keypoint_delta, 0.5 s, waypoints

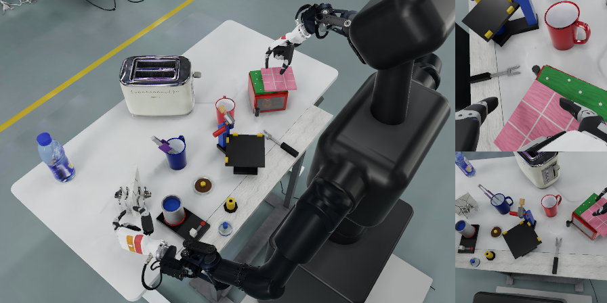R 165 949 1068, -36 73 -58, -61 29 74, 66, tips -16 88 204, -18 176 213, -23 117 143, -43 121 142, -62 127 142. L -286 1020 529, -19 -1 98, -98 0 -19, 27, tips 1 122 183, 6 175 185, 14 135 130, 34 139 128, 53 146 128. Camera 1135, 0 81 59, 100 0 0

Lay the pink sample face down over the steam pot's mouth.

R545513506431454500477471490t500504500i500496500 L500500500494500499506500501t500500500i500500500l500500500
